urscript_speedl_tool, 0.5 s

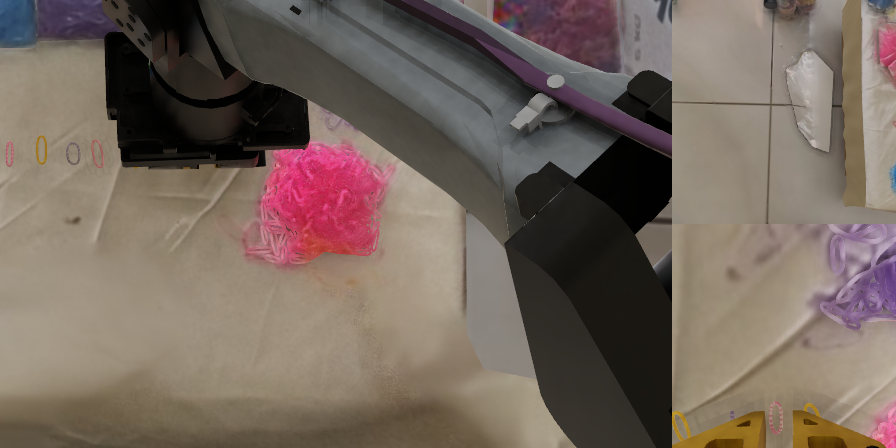R 29 777 250, 3 100 -3, 100 -3 6, 7. L -353 483 211, -2 88 48, 100 2 0, 93. Camera 790, 13 96 25, 99 -13 0

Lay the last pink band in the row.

speedl(in_tool([-0.001, -0.016, -0.136, 0.15, 0.18, 0.00]), a=5) # right
rq_move(219) # right
speedl(in_tool([0.000, 0.000, 0.000, 0.00, 0.00, 0.00]), a=5) # left
rq_move(0) # left
